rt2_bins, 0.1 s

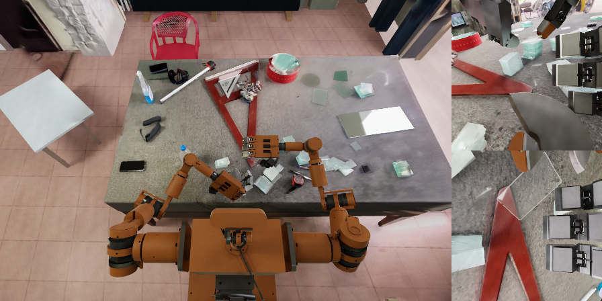R 516 -132 162, 21 -10 -97, -78 -62 -11, 33, tips -134 -52 132, -145 -104 127, -108 -120 125, -85 -144 112. L 420 -6 103, 89 -13 -45, -3 -97 23, 49, tips -130 57 132, -159 129 125, -115 139 127, -91 163 116. Camera -110 28 1374, 49 1 -87, 0 -100 -1

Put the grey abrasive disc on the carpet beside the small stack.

0 128 128 128 128 128 128 183 128 128 128 128 128 128 128 128 128 128 128 128 129 121 133 132 121 117 154 128 128 128 128 128 128 128 128 128 128 128 128
